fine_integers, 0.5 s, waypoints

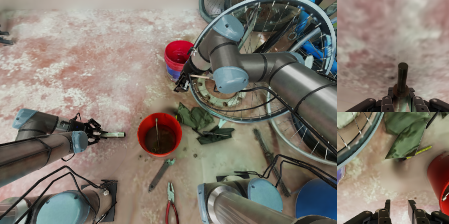R 443 -68 227, 9 36 -93, -97 25 0, 32. L 295 299 32, 1 -63 -77, 100 0 1, 26. Camera 63 11 743, 44 -6 -89, -6 -100 3
44294,-6842,22687,-17239,22320,3361,3167,29539,29884,3245,18212,18226,-6427,2611

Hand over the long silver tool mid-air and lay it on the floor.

44294,-6878,22709,-17179,22290,3387,3131,29504,29880,1966,18216,18241,-6447,479
